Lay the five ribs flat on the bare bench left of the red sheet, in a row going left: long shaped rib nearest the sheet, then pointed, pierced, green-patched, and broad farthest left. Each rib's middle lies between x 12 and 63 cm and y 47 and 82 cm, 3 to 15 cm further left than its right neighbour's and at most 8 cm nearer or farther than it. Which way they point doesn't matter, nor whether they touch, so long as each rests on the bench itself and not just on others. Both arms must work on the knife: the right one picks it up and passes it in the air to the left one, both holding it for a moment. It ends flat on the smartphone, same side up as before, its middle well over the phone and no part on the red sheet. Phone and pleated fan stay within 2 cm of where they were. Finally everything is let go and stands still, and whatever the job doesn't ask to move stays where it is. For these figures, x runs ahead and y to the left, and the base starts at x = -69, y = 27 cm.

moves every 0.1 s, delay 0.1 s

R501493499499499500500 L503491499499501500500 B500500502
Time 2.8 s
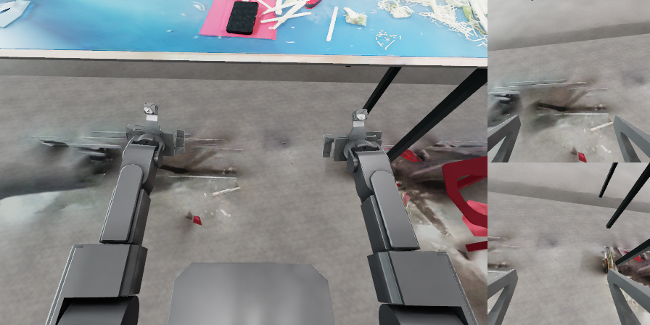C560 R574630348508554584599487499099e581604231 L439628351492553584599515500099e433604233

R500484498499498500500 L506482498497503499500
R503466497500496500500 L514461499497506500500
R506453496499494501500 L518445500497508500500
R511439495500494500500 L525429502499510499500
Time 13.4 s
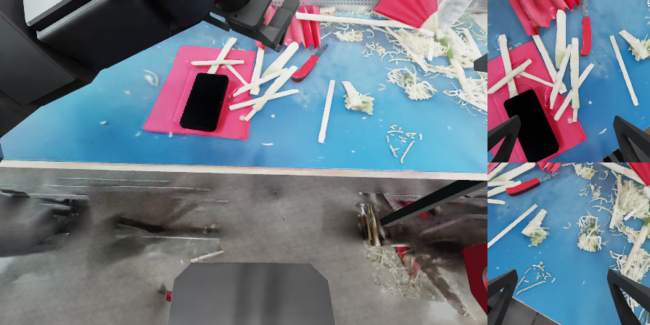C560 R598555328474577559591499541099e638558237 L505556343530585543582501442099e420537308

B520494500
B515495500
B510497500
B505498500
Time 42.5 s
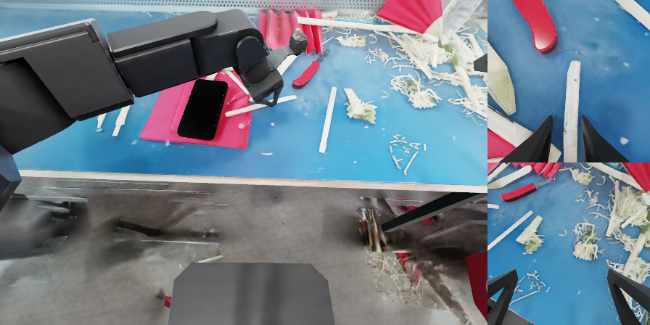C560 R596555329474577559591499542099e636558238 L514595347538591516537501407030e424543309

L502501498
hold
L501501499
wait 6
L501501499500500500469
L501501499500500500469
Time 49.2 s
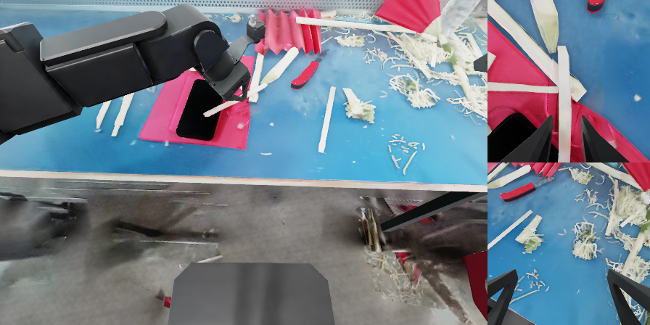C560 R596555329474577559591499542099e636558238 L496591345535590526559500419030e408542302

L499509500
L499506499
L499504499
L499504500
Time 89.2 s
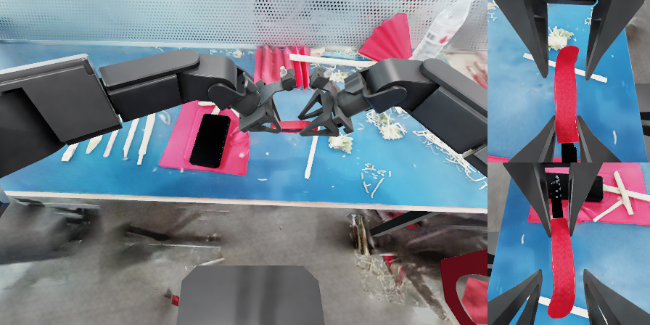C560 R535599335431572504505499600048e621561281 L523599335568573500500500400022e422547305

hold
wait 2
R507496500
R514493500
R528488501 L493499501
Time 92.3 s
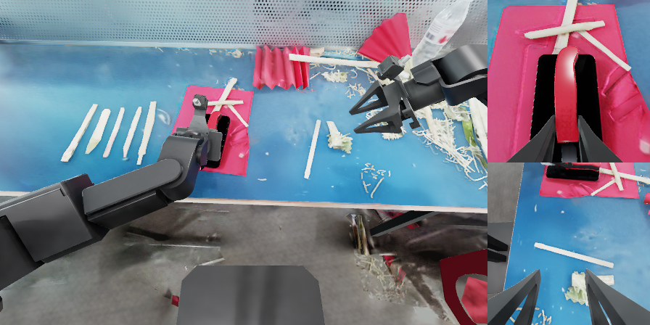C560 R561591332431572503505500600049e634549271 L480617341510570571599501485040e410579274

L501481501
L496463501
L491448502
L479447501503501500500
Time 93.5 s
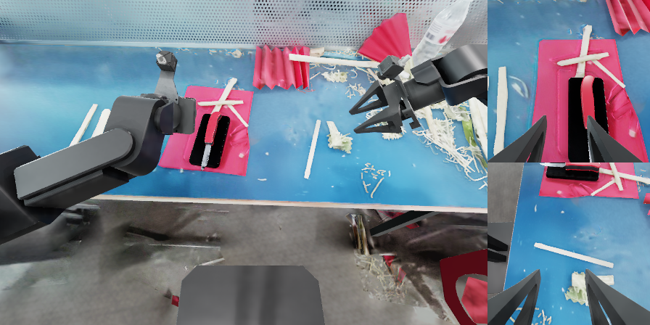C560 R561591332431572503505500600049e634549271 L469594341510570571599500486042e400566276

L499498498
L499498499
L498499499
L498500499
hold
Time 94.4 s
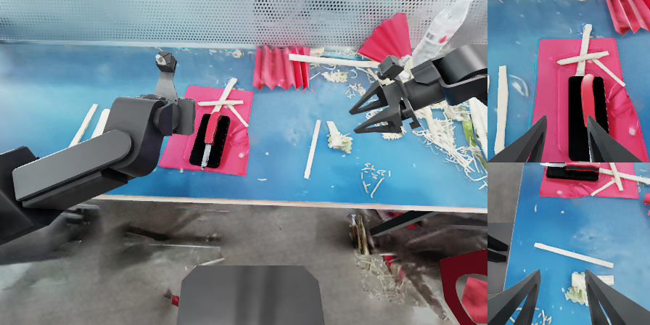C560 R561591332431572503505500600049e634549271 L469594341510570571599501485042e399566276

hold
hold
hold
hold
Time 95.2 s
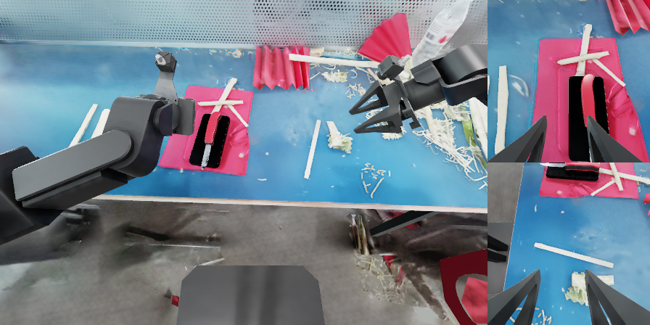C560 R561591332431572503505500600049e634549271 L469594341510570571599501485042e399566276

done
